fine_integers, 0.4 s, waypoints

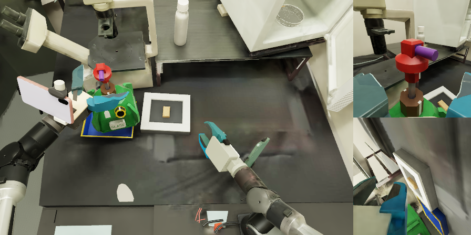R 307 -164 113, 85 25 -47, -53 34 -78, 31. L 423 134 289, 78 -63 -5, -63 -78 0, 19. Camera -2 10 846, 45 -10 -89, -12 -99 5
30702,-16375,11308,-13175,16267,-4804,3054,42279,13403,28862,18861,-6657,17860,1949

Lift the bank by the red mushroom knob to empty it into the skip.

30691,-16377,11283,-13178,16273,-4800,3114,41835,14499,29318,18771,-6554,17971,1288
